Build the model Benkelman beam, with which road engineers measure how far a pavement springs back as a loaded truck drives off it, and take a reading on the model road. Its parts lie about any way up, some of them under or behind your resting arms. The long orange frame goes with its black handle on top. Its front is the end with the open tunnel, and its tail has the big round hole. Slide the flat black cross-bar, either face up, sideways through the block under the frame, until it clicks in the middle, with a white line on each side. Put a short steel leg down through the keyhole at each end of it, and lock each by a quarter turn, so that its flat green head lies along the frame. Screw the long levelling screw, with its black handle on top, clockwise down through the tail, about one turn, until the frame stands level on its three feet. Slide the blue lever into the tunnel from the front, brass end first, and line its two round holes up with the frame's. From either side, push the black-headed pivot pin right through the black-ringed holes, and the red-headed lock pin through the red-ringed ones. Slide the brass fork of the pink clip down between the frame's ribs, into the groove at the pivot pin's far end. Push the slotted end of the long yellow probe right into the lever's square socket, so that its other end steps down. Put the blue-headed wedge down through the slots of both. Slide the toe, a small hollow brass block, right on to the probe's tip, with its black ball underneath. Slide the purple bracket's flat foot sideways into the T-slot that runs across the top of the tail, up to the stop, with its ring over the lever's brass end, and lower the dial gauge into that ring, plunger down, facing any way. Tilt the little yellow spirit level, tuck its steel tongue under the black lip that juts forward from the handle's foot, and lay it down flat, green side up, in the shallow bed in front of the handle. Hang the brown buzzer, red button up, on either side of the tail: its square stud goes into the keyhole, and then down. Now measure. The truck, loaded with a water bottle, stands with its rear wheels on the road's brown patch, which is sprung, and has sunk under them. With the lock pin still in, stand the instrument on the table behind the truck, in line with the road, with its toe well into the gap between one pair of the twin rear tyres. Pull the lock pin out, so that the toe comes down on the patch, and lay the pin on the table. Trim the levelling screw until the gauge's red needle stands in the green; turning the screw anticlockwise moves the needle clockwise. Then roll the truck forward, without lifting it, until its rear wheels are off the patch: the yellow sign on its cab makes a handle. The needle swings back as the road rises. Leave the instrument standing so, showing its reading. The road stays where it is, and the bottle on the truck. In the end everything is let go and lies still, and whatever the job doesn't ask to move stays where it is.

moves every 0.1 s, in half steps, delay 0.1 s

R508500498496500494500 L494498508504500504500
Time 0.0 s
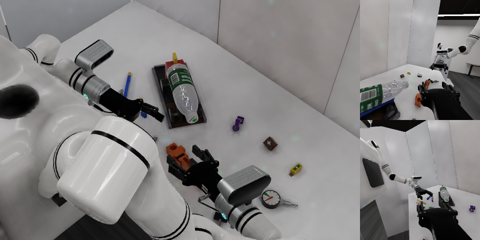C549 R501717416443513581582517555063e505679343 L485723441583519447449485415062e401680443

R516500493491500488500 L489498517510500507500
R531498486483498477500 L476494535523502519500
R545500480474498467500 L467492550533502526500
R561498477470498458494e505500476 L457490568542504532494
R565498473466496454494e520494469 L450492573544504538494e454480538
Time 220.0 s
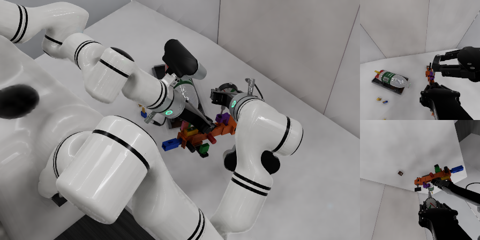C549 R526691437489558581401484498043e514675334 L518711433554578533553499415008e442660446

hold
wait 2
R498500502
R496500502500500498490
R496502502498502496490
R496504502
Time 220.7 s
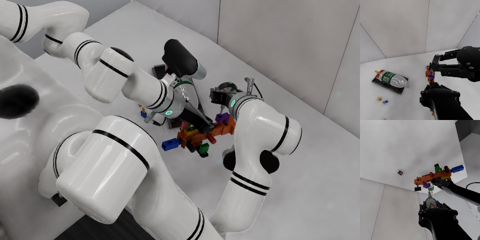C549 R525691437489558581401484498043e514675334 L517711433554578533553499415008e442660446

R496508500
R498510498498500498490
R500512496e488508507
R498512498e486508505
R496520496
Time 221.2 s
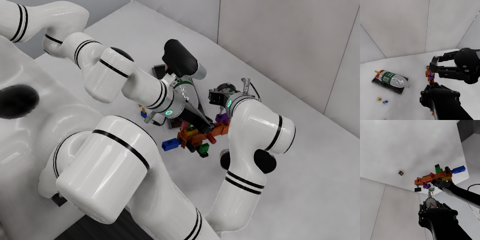C549 R525693438491559580401486499043e512676335 L518711433554578533553499415008e442660446

R498524496
R498528494
R496530494
R498528494
R498522496
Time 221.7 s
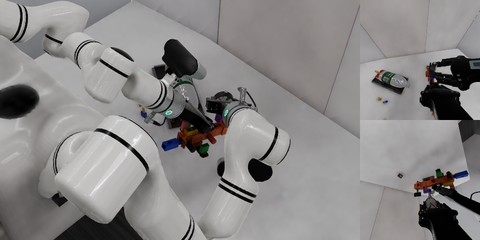C549 R524698437491559580401486498043e508678333 L517711433554578533553499415008e442660446

R498516498e505496482
R498510498e511492479
R502506496
R502504496
R500502496
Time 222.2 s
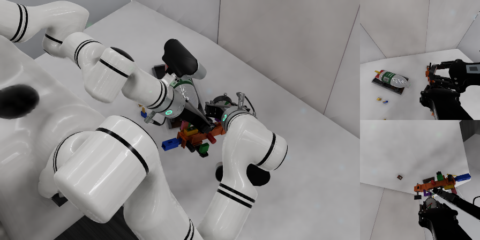C549 R523701437491559580401486499043e508678331 L517711433554578533553499415008e442660446

R500502496
hold
hold
hold
hold
hold
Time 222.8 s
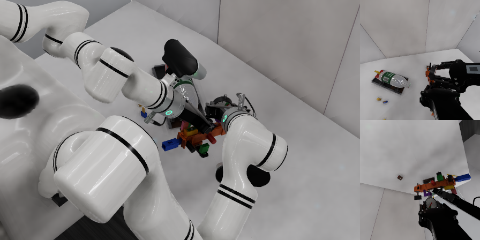C549 R523701436491559580401486499043e508677330 L518711433554578533553499415008e442660446

hold
hold
R500500500498500500514
hold
hold
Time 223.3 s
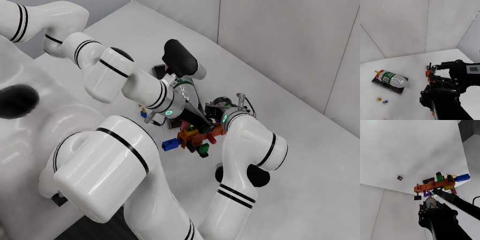C549 R523701436491560580401485499049e508677330 L518711433554578533553499415008e442660446

R502500500500500500492
R502500500500500500490
R502500500500500500493
hold
hold
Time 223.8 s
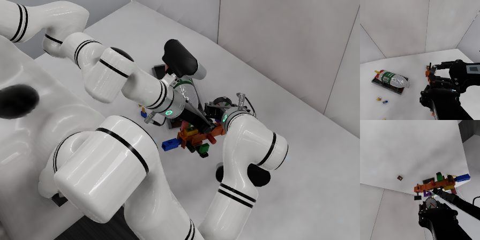C549 R523701436491560580401486499047e508677330 L518711433554578533553499415008e442660446

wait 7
R500496496
R501492490
R503484476
R504480464 Le515470519
R504482468 Le517462523
R503488476 L502496504
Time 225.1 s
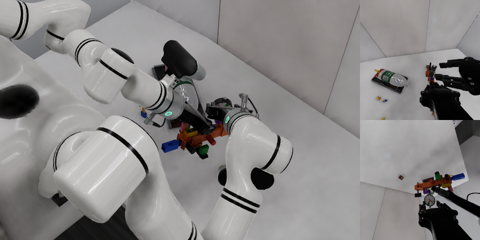C549 R524697432491559580401486499046e509676328 L517712432554578532553499415008e443658448

R503500490498498492500 L495500514500502496492
R506512498497494486500 L485504523498504492492e479476555
R512520505495490474500 L478502541497506488492e464468578
R518524509494488464500 L477500549497508488492
R519528515492482456500 L473502557495508488492
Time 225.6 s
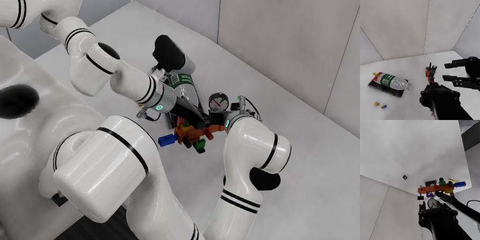C549 R526699430495563578400500493046e510675327 L516711436561574528547494412008e437654458

R521532515490480452500 L469504556495508488492
R527538521487474443500 L463506562495508486492
R533546522484470433500e499504524 L463508564493510484492
R537552526478464425500e504504534 L463510560493508488492e394472550
R536556528472460421500 L465510550496506492492
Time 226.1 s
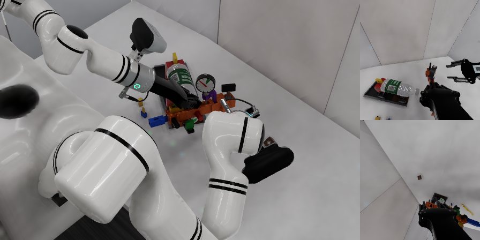C549 R533710434512571570418547467046e513675331 L510710449574564519537485408008e414654473

R538554532466456422500 L477510523496504498492
R538554532462454424500 L486510509
R540552534456452426500 Le490508497
R540554532452454428500 L496504500e488514493
R538552534448452433500 L494508496492496502492
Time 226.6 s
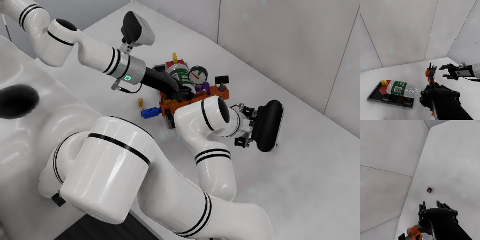C549 R542725440535576555477564427046e518672343 L507710455577562517533485407008e403653476

R534554534445452437500 L494510492492498502492
R536546536443454441500 L498504498
R530544538441454447500 L498504498
R512534533458468464495 L496504500e487520489
R499522524475480479495 Le485524487
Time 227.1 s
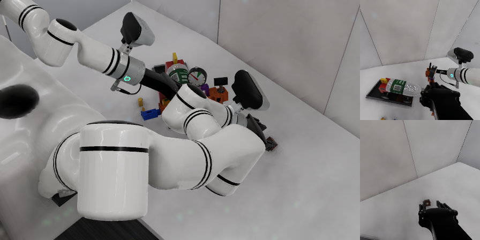C549 R555740447561572534540509409046e519662369 L506710454577562516534483407008e403653475

R493512512487488491500e486484533
R492504506e499486516
R498498506
hold
hold
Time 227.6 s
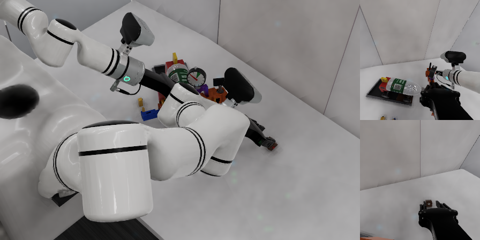C549 R554742449563571532546499411042e515660376 L506711454576563516534482408008e401655474

hold
hold
hold
hold
R504508504
R510514505
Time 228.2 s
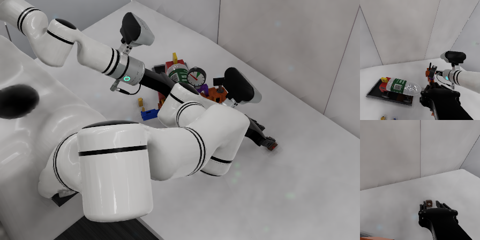C549 R554742449563571532547499412042e515660377 L506711454576563516534482408008e401656474

R518522509500500500495
R523530515500500500495e479490527
R521528513e477488529
R515518517
R509514510
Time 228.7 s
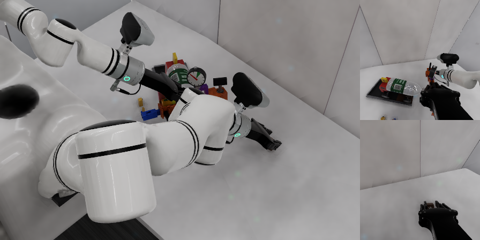C549 R560748452563571532546498411038e511659381 L506711454576562516534482408008e401656474

R500510506
R498506504500500502495
R500502502500500502495e500490508
R500500500500500500491e502490508
R506496502502502498493
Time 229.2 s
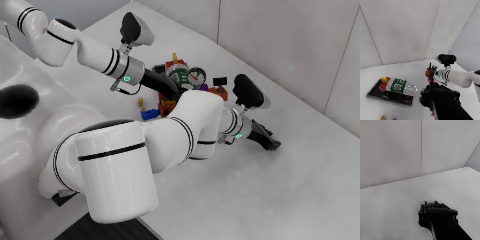C549 R560751453562571532547499412032e507659383 L506711454576562516534482408008e401656474

R506498500502502500469
R500500500500500500472
R504500498500500500475
R504500496500502500475
R502500498500502500475
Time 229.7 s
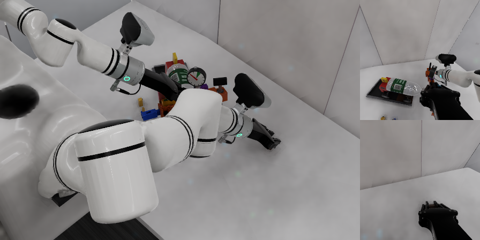C549 R561750453563571533547499412025e507658384 L506711454576562516534482408008e401656474

hold
hold
hold
hold
hold
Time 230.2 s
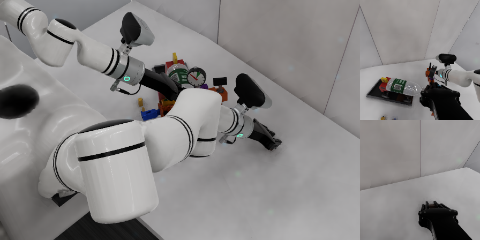C549 R561750453563571532546499411025e508658384 L506711454576562516534482408008e401656474

hold
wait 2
R502492500
R502482500
R508458498506504504490
R514442493510510507490
